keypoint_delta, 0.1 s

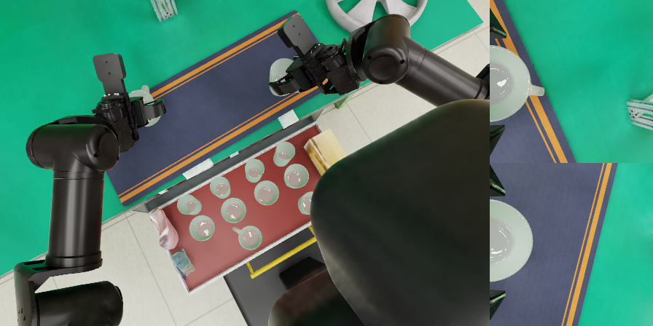R 99 762 390, -43 82 38, 66 0 75, 92. L -266 761 302, -9 82 57, 99 0 15, 92. Camera 828, 0 98 20, 100 0 0

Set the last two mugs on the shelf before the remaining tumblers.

R497502499520499523480500477 L500501501469500496531500506
